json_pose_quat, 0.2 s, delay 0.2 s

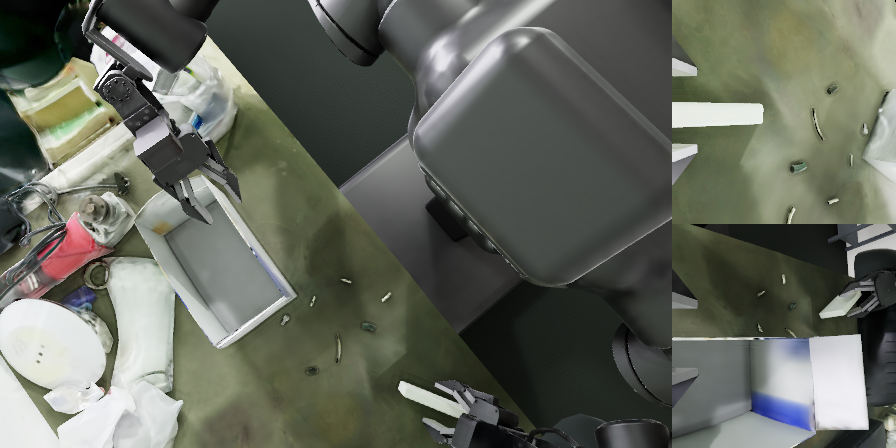R 282 -236 150, 1 77 -64, 100 -5 -4, 45. L 213 214 48, 31 -54 -79, -87 -49 0, 51. Camera 237 -16 871, -10 -12 -99, -78 63 0
{"right": {"position": [0.282, -0.236, 0.150], "rotation": [0.307, -0.663, -0.616, -0.294], "gripper": 0.045}, "left": {"position": [0.213, 0.214, 0.048], "rotation": [0.163, 0.816, -0.477, 0.283], "gripper": 0.051}}

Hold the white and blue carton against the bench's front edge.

{"right": {"position": [0.281, -0.230, 0.116], "rotation": [0.310, -0.664, -0.615, -0.290], "gripper": 0.000}, "left": {"position": [0.212, 0.214, 0.041], "rotation": [0.164, 0.817, -0.476, 0.282], "gripper": 0.000}}
